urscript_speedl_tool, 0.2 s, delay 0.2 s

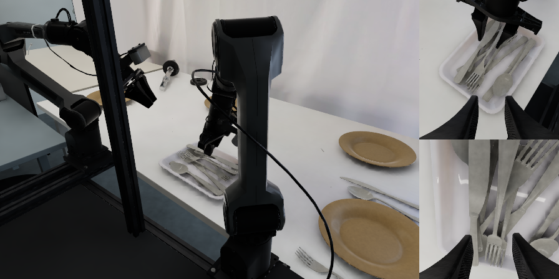R 7 428 713, -16 96 25, -48 15 -87, 37. L -165 291 734, 67 74 -9, -13 0 -99, 25. Camera 510, 0 49 87, 100 0 0

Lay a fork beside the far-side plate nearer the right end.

speedl(in_tool([-0.016, 0.013, 0.017, 0.02, -0.03, 0.16]), a=5) # right
rq_move(158) # right
speedl(in_tool([0.000, 0.000, 0.000, 0.00, 0.00, 0.00]), a=5) # left
rq_move(192) # left
